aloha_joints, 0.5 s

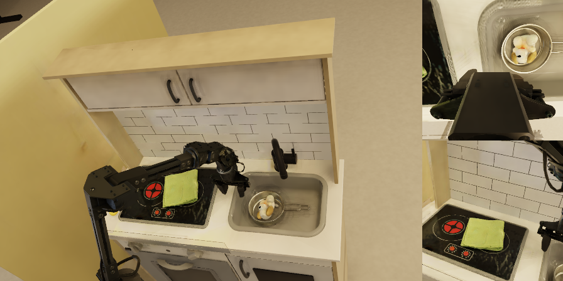R joints -32 23 8 0 59 -29, 300 -188 120, 0 1 -100, -6 -100 -1, 40. Camera -198 -502 916, 59 38 -71, 24 -93 -29
[-0.560, 0.396, 0.139, 0.008, 1.029, -0.514, 0.71]

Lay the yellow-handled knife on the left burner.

[-0.346, 0.249, 0.360, 0.010, 0.953, -0.340, 0.68]
